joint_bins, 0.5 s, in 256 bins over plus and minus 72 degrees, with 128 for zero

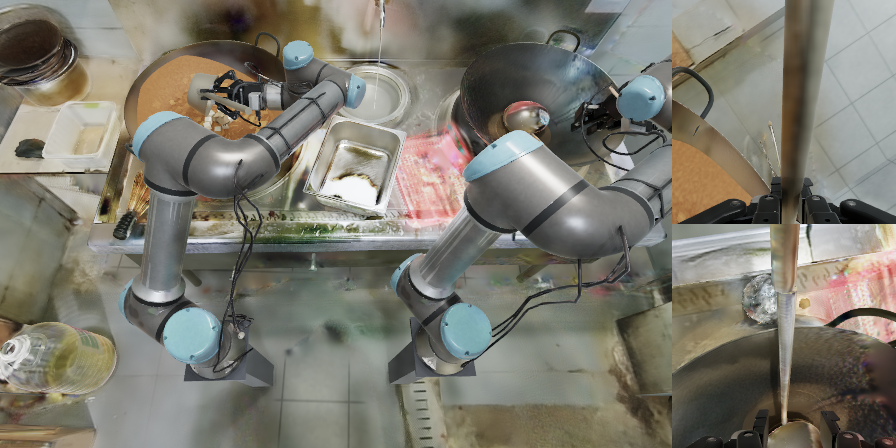R joints 34 -78 82 -99 -74 -44, 510 -687 319, 27 10 -96, 16 98 15, 42. L joints 57 -52 64 -13 -29 -55, 631 338 332, 6 100 0, 57 -3 82, 15. Camera -169 -5 1086, 46 -1 -89, -2 -100 1

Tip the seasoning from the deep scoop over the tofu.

128 128 128 128 128 128 122 128 128 128 129 128 127 0
